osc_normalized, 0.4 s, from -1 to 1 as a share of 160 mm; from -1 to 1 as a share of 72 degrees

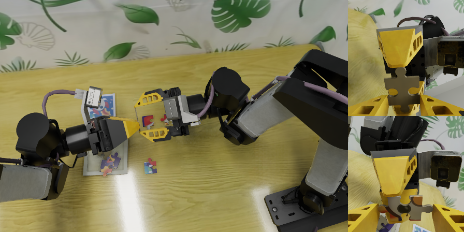R 244 18 167, 5 100 3, 91 -6 42, 50. L 236 39 164, -1 -100 -1, -48 0 88, 29. Camera -14 23 753, 38 -11 -92, -28 -96 0

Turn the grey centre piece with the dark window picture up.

[0.002, 0.001, -0.002, -0.001, 0.002, -0.003, 0.01, 0.000, 0.000, 0.000, 0.000, 0.000, 0.000, -0.02]
